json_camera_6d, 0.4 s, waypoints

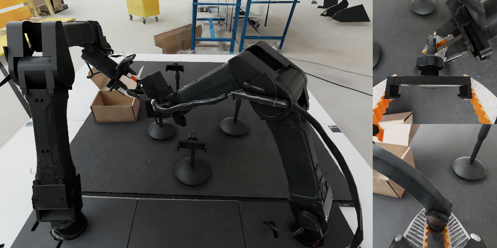R -100 -71 743, -22 -14 97, 97 -17 19, 16. L -170 -123 703, 74 54 40, -7 65 -75, 73. Camera 561, 0 -76 -65
{"right": {"position": [-0.100, -0.071, 0.743], "rotation": [-0.135, -0.976, -0.171, 0.967, -0.167, 0.192], "gripper": 0.016}, "left": {"position": [-0.170, -0.123, 0.703], "rotation": [0.667, -0.531, -0.523, -0.073, 0.652, -0.755], "gripper": 0.073}}

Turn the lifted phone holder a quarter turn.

{"right": {"position": [-0.095, -0.069, 0.746], "rotation": [-0.135, -0.977, -0.166, 0.972, -0.163, 0.167], "gripper": 0.030}, "left": {"position": [-0.168, -0.122, 0.705], "rotation": [0.649, -0.556, -0.519, -0.056, 0.646, -0.761], "gripper": 0.058}}
